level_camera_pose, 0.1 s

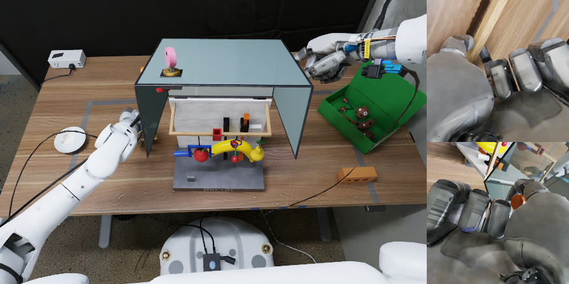R 172 460 431, -57 73 -38, 0 -46 -89, 0, tips -53 -161 223, -54 -164 223, -28 -145 132, -7 -147 129, 13 -153 122. L -274 817 495, -51 86 -2, -4 0 100, 9, tips -63 157 214, -63 176 216, -33 152 123, -12 153 120, 8 160 113. Camera 868, 0 86 51, 100 0 0
R543615358443573462500454411000t500500500i500500500m500500500r500500500l500500500 L432704374449586498496500600009t500500500i500500500m500500500r500500500l500500500

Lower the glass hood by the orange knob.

R544614359443574464499456410000 L432705374449586498496500600000
